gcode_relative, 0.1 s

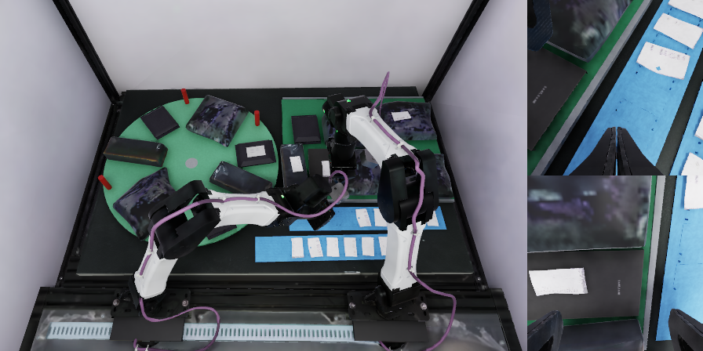R 356 -197 104, -6 -2 -100, -100 -1 6, 69. L 254 -168 66, 34 -61 -72, -88 -48 0, 0. Camera -166 -7 965, 51 2 -86, 2 -100 -2

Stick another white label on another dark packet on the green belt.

T1 G91 G1 X-7.6 Y-5.7 Z1.7 A0.2 B-0.4 C0.3 S67.8
